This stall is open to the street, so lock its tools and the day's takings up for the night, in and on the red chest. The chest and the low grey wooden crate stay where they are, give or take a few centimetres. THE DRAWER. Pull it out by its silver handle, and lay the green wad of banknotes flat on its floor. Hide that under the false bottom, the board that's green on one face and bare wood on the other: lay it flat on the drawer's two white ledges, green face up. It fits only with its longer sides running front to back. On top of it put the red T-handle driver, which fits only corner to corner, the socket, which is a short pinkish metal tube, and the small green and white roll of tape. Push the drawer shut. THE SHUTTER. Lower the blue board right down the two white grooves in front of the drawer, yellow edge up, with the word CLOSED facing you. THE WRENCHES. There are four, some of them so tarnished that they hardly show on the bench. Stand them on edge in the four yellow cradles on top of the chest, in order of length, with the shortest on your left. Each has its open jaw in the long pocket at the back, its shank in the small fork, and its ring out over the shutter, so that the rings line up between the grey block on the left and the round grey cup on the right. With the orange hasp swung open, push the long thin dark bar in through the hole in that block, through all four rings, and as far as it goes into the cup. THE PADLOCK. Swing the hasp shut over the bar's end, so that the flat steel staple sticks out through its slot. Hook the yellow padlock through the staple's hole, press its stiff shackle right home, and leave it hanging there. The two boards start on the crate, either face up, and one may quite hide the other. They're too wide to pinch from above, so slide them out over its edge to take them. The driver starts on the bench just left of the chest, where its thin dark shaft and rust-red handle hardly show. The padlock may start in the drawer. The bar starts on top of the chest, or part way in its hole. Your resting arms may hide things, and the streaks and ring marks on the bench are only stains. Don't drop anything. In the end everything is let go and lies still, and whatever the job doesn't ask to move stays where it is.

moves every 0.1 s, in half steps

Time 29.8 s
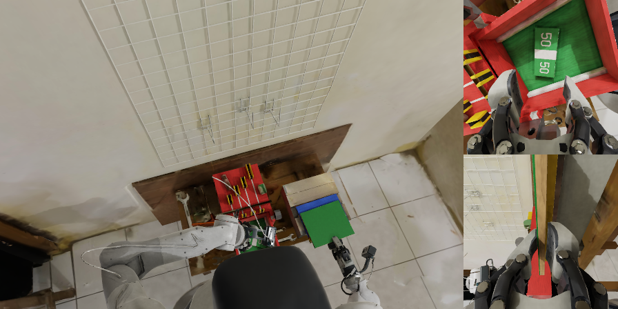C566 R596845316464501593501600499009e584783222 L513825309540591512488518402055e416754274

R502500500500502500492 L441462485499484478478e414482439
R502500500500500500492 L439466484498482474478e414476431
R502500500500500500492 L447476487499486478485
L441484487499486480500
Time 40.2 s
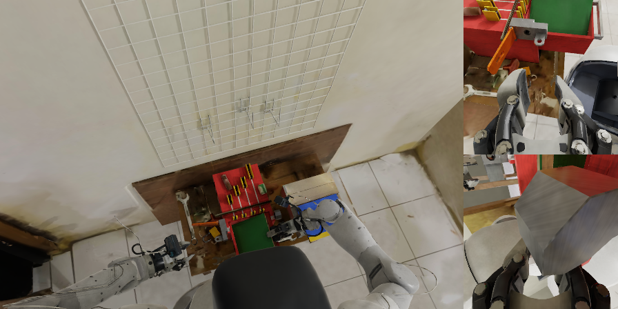C566 R530831313416548474546587514017e612764265 L462815296582542539543500410033e380723238

R512500507
R510500507
R512500507e507488512
R512500505e507488512
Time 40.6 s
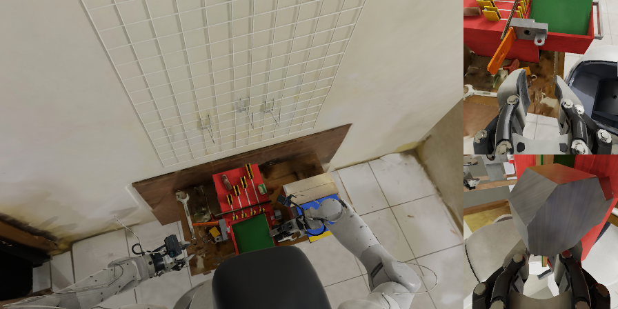C566 R532831314416548474546588514017e613763266 L462815296582542539543500410033e380723238

R514502505
R512502505
R512502505
R508502504
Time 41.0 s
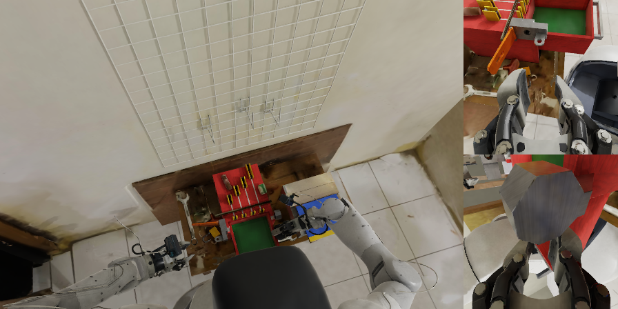C566 R534831314416548475546587514017e614762267 L462815296582542539543500410033e380723238

R504500502
hold
hold
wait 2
R518476507502500496530 L501496514492492500500
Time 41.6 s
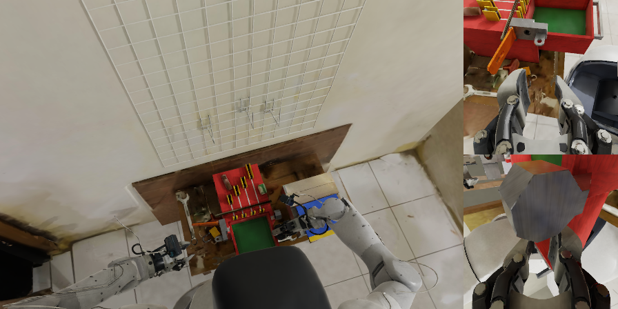C566 R535830314417549474547587514022e615761266 L462815297581542540545499411033e380723238

R537454512504500492530 L500492528482484501500
R539446516506500492519 L504486530484484501500
R543456515509500487500 L506484532484484501500
R553462515515502481500 L506484534482482501500
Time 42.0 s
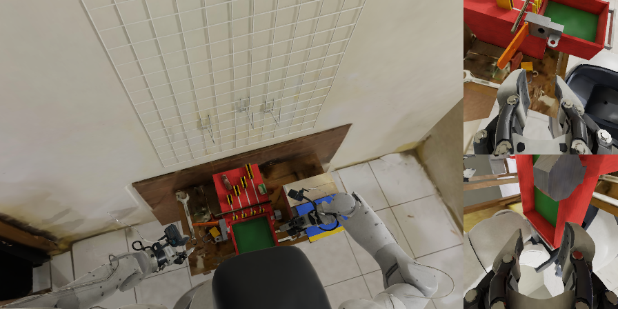C566 R542823317420555476553583517045e621756265 L461814301576549543555489417033e379722238

R553466517515502481500 L506482532486486501500
R551466521513500479500 L504484534486484501500
R554468525515502477500 L504486538482480503500
R548470525513502481500 L506484532484486503500
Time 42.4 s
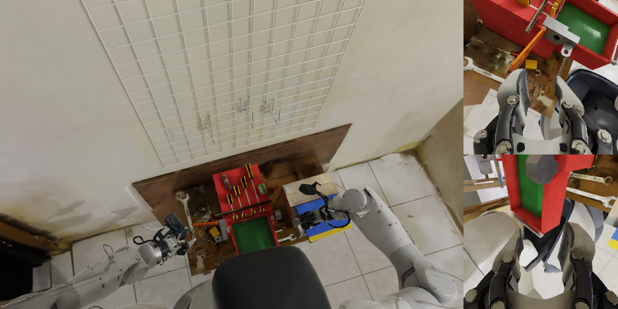C566 R555816322431570485566571524045e628747262 L462812309568557546567478429033e379721239

R546476531511502479500 L510484535484486501500
R547480541512502473500 L506488542482480503500
R536482538511502479500 L512486533488484501500
R529488544511502479500 L514490533486484501494
